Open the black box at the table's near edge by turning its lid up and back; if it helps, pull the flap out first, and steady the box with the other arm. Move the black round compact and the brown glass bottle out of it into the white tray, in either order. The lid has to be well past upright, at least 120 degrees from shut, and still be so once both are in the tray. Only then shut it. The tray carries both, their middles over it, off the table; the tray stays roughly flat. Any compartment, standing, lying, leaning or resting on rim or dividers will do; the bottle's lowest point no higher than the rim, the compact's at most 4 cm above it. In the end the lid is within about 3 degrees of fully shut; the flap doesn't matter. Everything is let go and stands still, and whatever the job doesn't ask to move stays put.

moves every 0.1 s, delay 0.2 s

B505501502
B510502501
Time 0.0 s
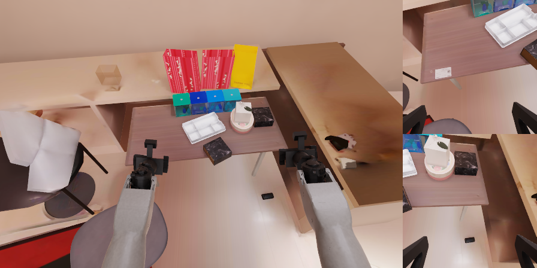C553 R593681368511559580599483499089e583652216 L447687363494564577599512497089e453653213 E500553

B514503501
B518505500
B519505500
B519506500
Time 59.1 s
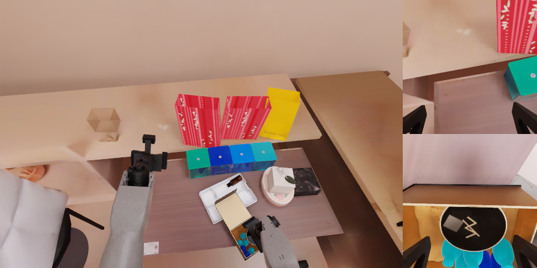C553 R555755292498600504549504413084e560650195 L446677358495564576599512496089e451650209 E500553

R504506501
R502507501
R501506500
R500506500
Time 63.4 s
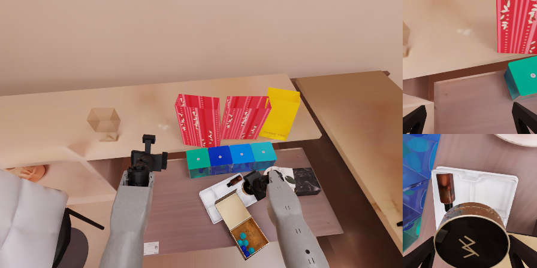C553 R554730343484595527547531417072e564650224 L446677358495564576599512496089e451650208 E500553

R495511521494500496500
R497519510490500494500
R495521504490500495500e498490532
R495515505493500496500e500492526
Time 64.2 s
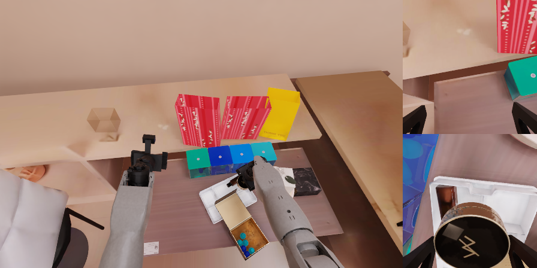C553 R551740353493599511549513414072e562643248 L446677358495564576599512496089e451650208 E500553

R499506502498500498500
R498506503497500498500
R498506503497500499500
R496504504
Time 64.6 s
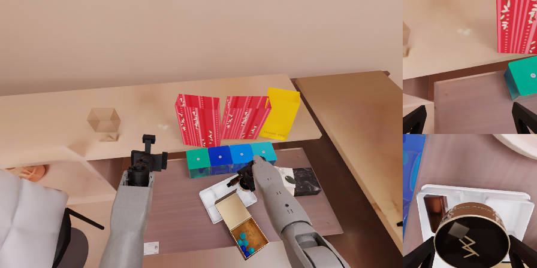C553 R554744352496600506548507413072e562641252 L446677358495564576599512496089e451650208 E500553

R496500504
R496499503
R497499502
R497499502
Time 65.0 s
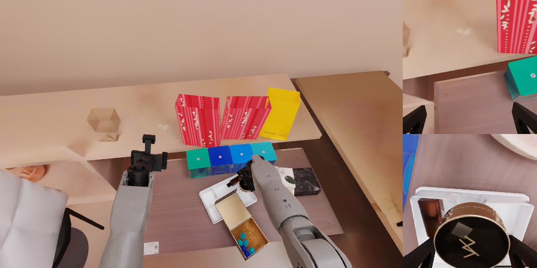C553 R554746352497600503548504413072e561640255 L446677358495564576599512496089e451650208 E500553

R497499502
R497500501
R497500501
R498500501
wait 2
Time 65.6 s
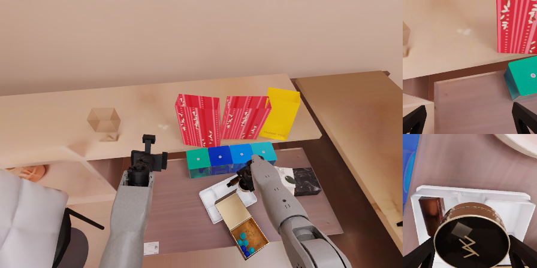C553 R553746352497600503549504413072e561640255 L446677358495564576599512496089e451650208 E500553

hold
R499506500
R498510500500500499500
R498509499
R498507499
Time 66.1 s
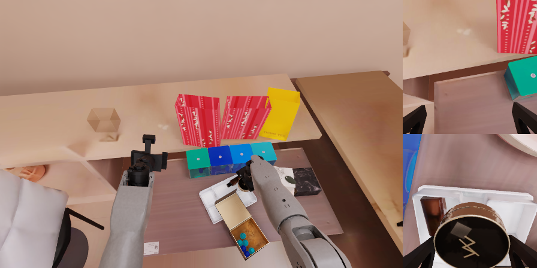C553 R553747353497600504549505413072e561639256 L446677358495564576599512496089e451650208 E500553

R498507500
R499508501
R500505500
R500504501
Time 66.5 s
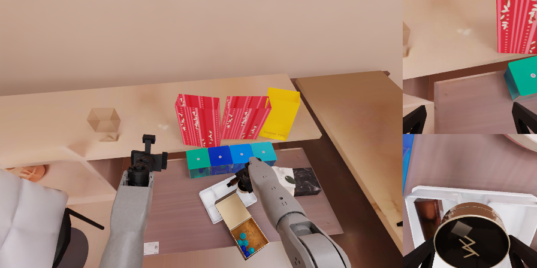C553 R552750352498600504549504413072e560638258 L446677358495564576599512496089e451650208 E500553

R500506500
R500505501
R500502500499500500514
R499500501500500500514
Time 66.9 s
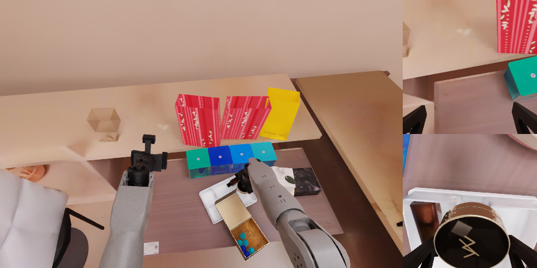C553 R552752352498600504549504413072e560637260 L446677358495564576599512496089e451650208 E500553

R499500501500500500510
R500501499
hold
hold
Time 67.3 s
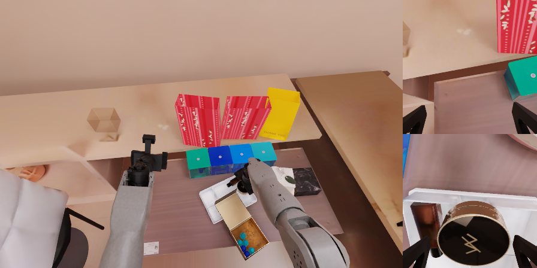C553 R552752352498600504549504413085e560637260 L446677358495564576599512496089e451650208 E500553

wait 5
R500485500502500501500
R500470500505500503500
R497462498511500507500
R498464491514500508500
R496473481513500507500e511523440
R488478475511500507500e507518443
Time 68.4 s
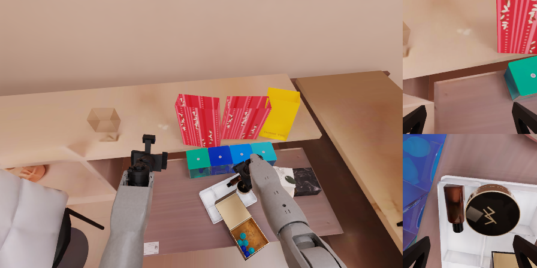C553 R548739356492599514549516414085e560642249 L446677358495564576599512496089e451650208 E500553

R477489472507500505500
R470498472504500503500
R472502478
R471499482
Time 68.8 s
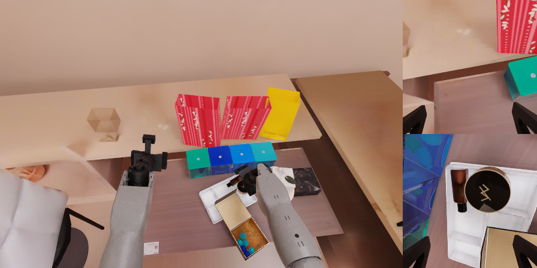C553 R545732347486595527547530417085e563648230 L446677358495564576599512496089e451650208 E500553

R477500484
R481500487e501502488
R483502487e505502490
R489502490
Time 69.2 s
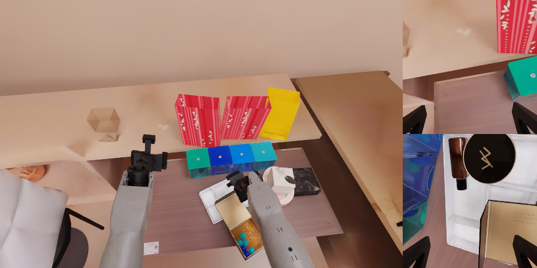C553 R535731341484595528546532417085e559649223 L446677358495564576599512496089e451650208 E500553

R498503493500501499495
R500504494500501499495
R496504495500501500490
R495505495499500500490e508501500
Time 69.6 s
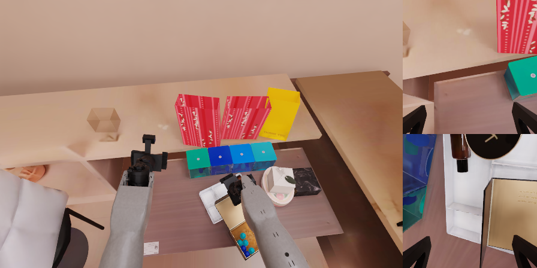C553 R528732338483595528546533418082e559650221 L446677358495564576599512496089e451650208 E500553

R495505495499500500490e509501501
R495504495499499499490
R503503499500501499490
R502502500500501499490
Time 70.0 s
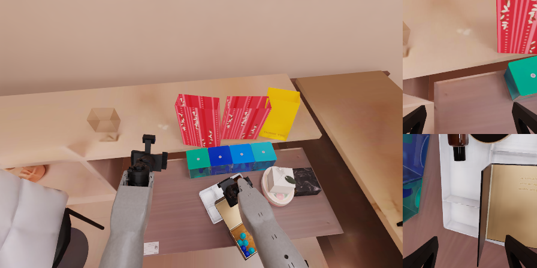C553 R525733335483595527547532418066e560650220 L446677358495564576599512496089e451650208 E500553

R502502499500501500490
R502502500500500500490e505501501
R501502500500500500490
R503502500500500499492
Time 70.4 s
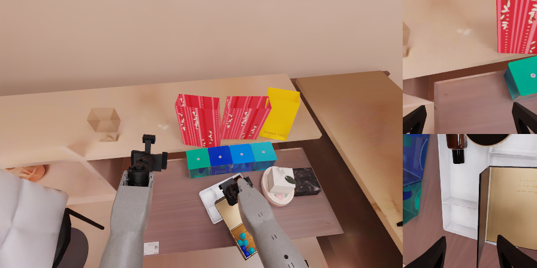C553 R525733335484595527546532417050e560650220 L446677358495564576599512496089e451650208 E500553

hold
hold
hold
hold
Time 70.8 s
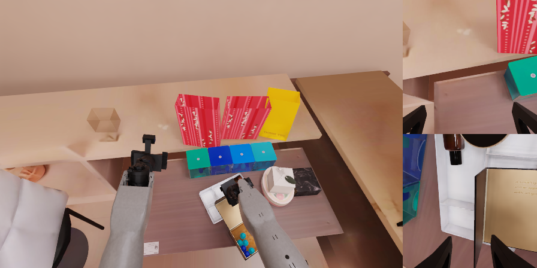C553 R526734335484595527546531417039e561650220 L446677358495564576599512496089e451650208 E500553

hold
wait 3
R499509500497500498495
R498516500494500497495
R497517502494500497493
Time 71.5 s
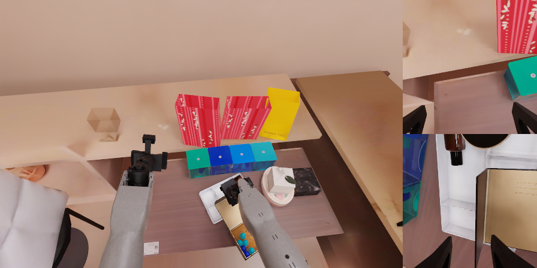C553 R526734335485595527546531417039e561650221 L446677358495564576599512496089e451650208 E500553

R497508504497500499500
R495506503498500499492
R496509500497499498492e504499512
R496510499496499498494e505499513
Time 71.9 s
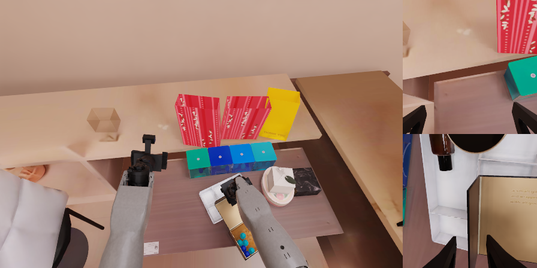C553 R527739336488597521547524415029e560649226 L446677358495564576599512496089e451650208 E500553

R498508501497499499500
R503507504498501499500
R502508502497501498500
R499507500497500498500
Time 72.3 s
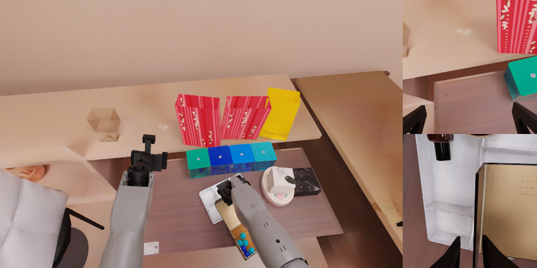C553 R524743335490598517549520415022e560648231 L446677358495564576599512496089e451650208 E500553

R499503501499500499495e503499507
R497500502500500501495e504500503
R498500500500500501492
R500501500500500500493
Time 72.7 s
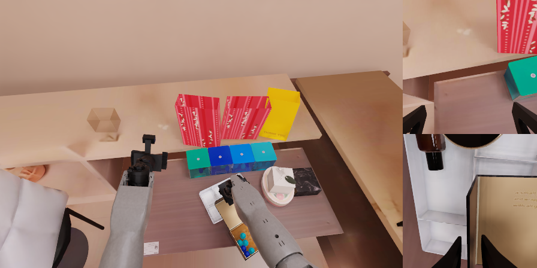C553 R525744335492599514549516414018e560648233 L446677358495564576599512496089e451650208 E500553

R500501500500500500494
R500501500500500500495
R500501500500500500495
R500500500500500500495
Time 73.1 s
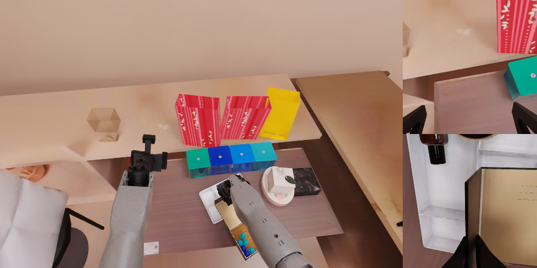C553 R524744335491599514549516414007e560648233 L446677358495564576599512496089e451650208 E500553

hold
hold
hold
R500501500500500500506
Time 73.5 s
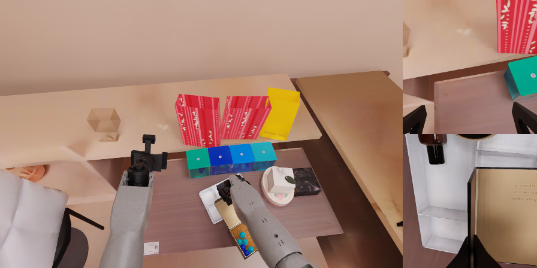C553 R524744335492599514549516414004e560648233 L446677358495564576599512496089e451650208 E500553

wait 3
R500498500
R500495499
R503487495502500501500
R504481492503500502500
R508478485505500503500
R510478481507500504500e526507463
R512479477508500505500e529506458
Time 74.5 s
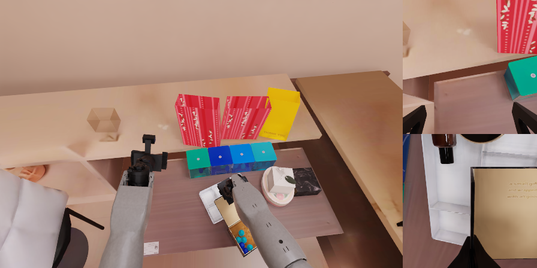C553 R524738335489598519548522415002e563649227 L446677358495564576599512496089e451650208 E500553

R516481475508500505500
R515483472507500504500
R515484471507500504500
R515487470507499504500
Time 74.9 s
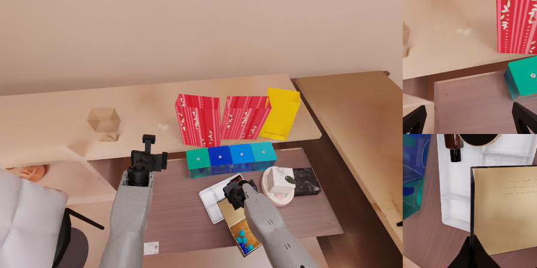C553 R528727330481593532545537419002e572651213 L446677358495564576599512496089e451650208 E500553

R516489469507499504500
R517491469507499504500
R517491469507500504500
R518494467507500504500
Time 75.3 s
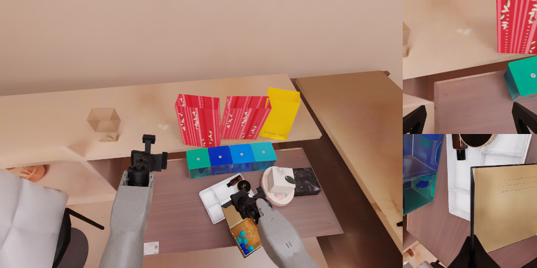C553 R533720322474586544542551425002e580650197 L446677358495564576599512496089e451650209 E500553

R518496466507500504500
R518498465506499504500
R518499465506499503500
R518501466507500504500
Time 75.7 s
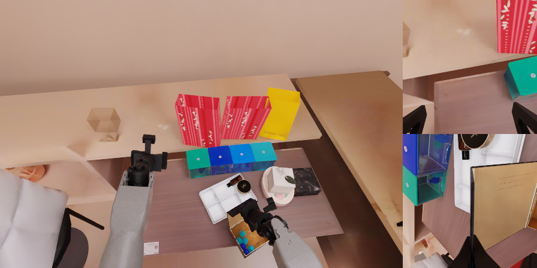C553 R539716312468577555537564433002e588646182 L446677358495564576599512496089e451650209 E500553

R518503466507500504500
R517506465507500504514
R517507466507499504500e510484469
R517511466507499504500e507485472
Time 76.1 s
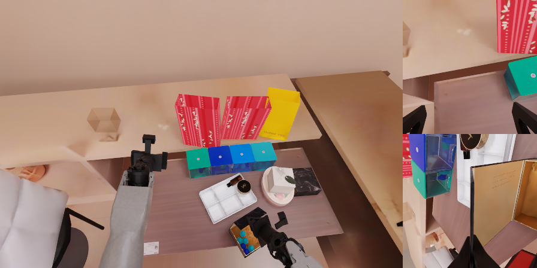C553 R546715300463566566531575442006e595639168 L446677358495564576599512496089e451650209 E500553

R516514466506500504495
R515520465506500504495
R515522467507499504500
R515527469506499504500
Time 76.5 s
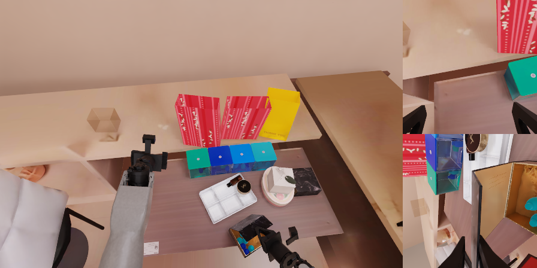C553 R552716291459554573526584452011e598634159 L446677358495564576599512496089e451650209 E500553

R515528473507500504500
R513530476507500504500
R511532477507500504500
R509534481508500505500
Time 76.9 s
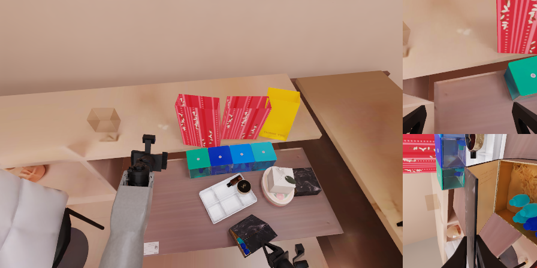C553 R557724281455541580519591464009e600632157 L446677358495564576599512496089e451650209 E500553

R507534486509500505500
R505536491510500506500
R502533494510500506500
R500525499506500503500
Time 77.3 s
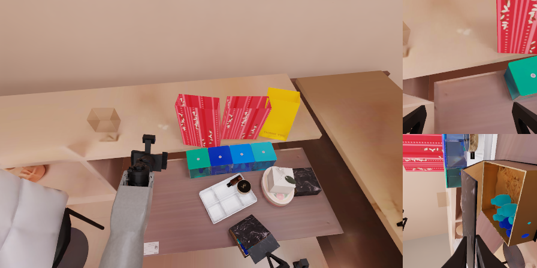C553 R563735273453525584512597478009e598635161 L446677358495564576599512496089e451650209 E500553

R499520502502500501506
R498517502502500501506
R498519500501499501500
R497515500
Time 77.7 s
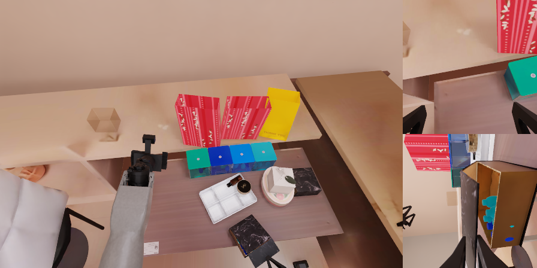C553 R564744271452514586507599487013e594641171 L446677358495564576599512496089e451650208 E500553

R497512502500500500506e489507512
R497510501500500500506e489506510
R496511501
R496510501
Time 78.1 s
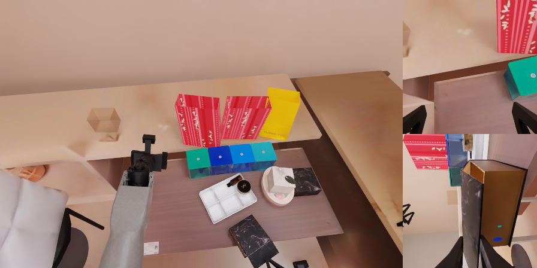C553 R564749271452513587506599489019e590644177 L446677358495564576599512496089e451650208 E500553

R497508501
R497507502
R496507501
R496506501
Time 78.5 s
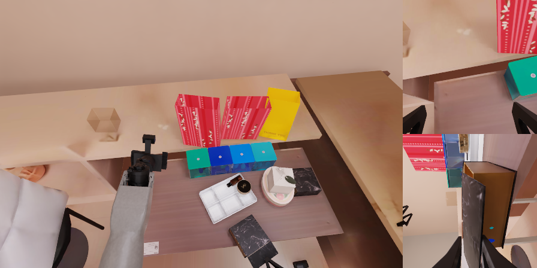C553 R564751271452513587506599489020e588645180 L446677358495564576599512496089e451650208 E500553

R496504501
R496502501
R496502500
R496502500
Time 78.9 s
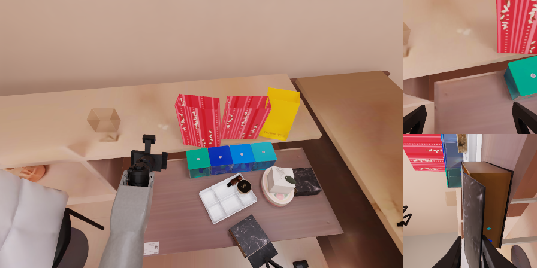C553 R564752271452513587506599489020e588646181 L446677358495564576599512496089e451650208 E500553

R496502500
R497502500
R498502500
R499501501
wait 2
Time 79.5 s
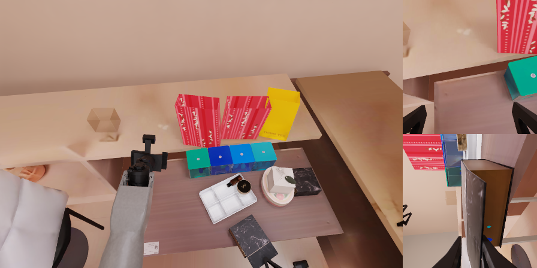C553 R563752271451513586506599489020e588646181 L446677358495564576599512496089e451650208 E500553

hold
R506500490500500499514
R510499483500500500514
R512499479500500500508
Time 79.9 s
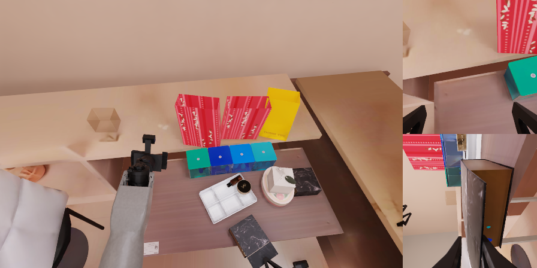C553 R563752271451513586506599489022e588645181 L446677358495564576599512496089e451650208 E500553

R510501483
R510500487499500499512
R508499490500500500512
R507498491500500500508
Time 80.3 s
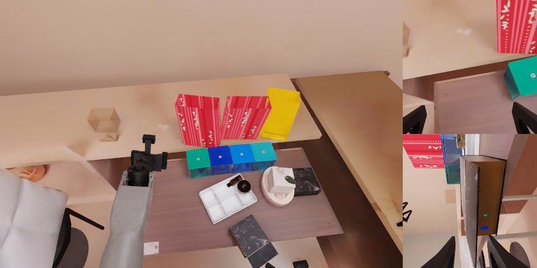C553 R565752265451513586506599488035e589644178 L446677358495564576599512496089e451650208 E500553

R508499491
R508499490
R508500490
R507500491
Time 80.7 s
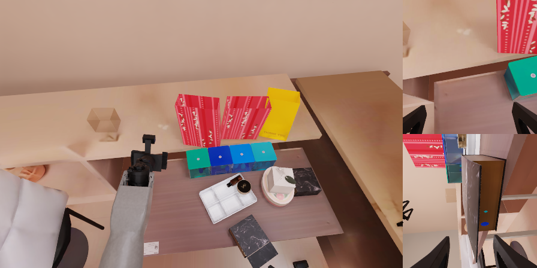C553 R566751262451513586506599488044e590643176 L446677358495564576599512496089e451650208 E500553

R507499493
R505499495
R505499497
R504500499
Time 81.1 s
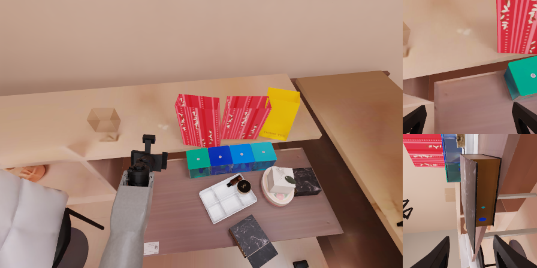C553 R567751260450514586507599488044e591643174 L446677358495564576599512496089e451650208 E500553

R503500500
R503500500
R503500500
hold
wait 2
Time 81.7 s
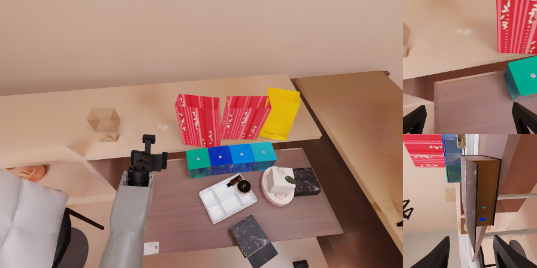C553 R568751259451514586507599488044e591643174 L446677358495564576599512496089e451650208 E500553

hold
hold
hold
hold
